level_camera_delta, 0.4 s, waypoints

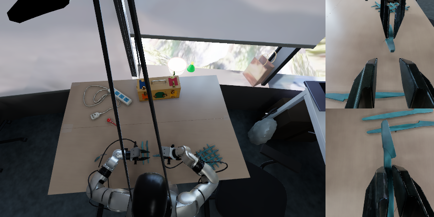R 10 952 193, -67 75 3, 5 1 100, 9. L -74 937 195, 95 31 8, 8 2 -100, 27. Camera 1021, 1 88 47, 100 -1 0

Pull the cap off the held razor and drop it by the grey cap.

R498499499500500501491 L537512496501497503501
